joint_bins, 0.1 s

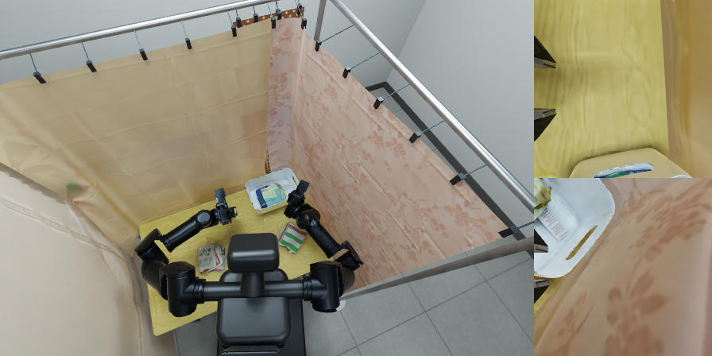R joints -16 -31 33 -101 -79 19 -71, 526 -229 172, 66 -27 -70, -47 -87 -12, 27. L joints -33 45 -57 -106 122 23 74, 419 147 143, 30 -4 -95, 23 -97 11, 39. Camera -88 -40 1470, 49 -1 -87, -2 -100 0

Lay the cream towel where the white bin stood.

128 128 128 128 128 128 128 63 128 135 126 125 132 129 124 95
